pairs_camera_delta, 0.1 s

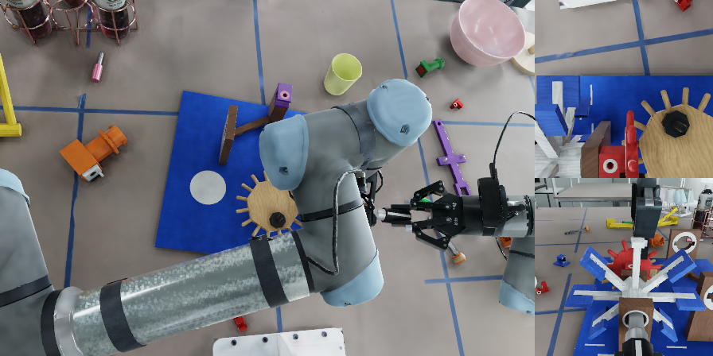R 254 74 809, -95 3 31, 8 -94 34, 29. L 90 28 758, -20 34 92, -98 -15 -16, 10. Camera 850, 20 -33 -92

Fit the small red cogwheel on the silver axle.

R: position x=+0 y=+0 z=+0 grip=-29 | L: position x=-1 y=+0 z=+5 rotation rx=+0.0 ry=-0.2 rz=-0.1 grip=-10
